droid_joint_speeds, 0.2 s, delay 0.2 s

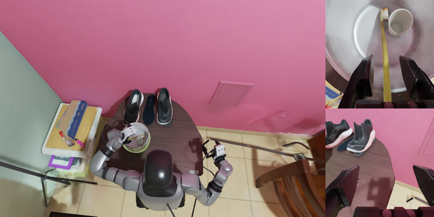R joints 8 -27 -55 -32 28 49 60, 236 -284 190, 89 35 -28, 36 -93 -4, 80. L joints -47 83 -24 -24 -23 67 -67, 267 201 145, 22 -31 -93, -87 -48 -5, 37. Camera -105 9 1205, 49 -1 -87, 2 -100 2

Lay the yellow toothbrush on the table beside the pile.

[0.00, 0.00, 0.00, 0.00, 0.00, 0.00, 0.00, 0.00, 0.00, -0.07, -0.04, 0.01, 0.03, 0.00, 0.05, 0.55]
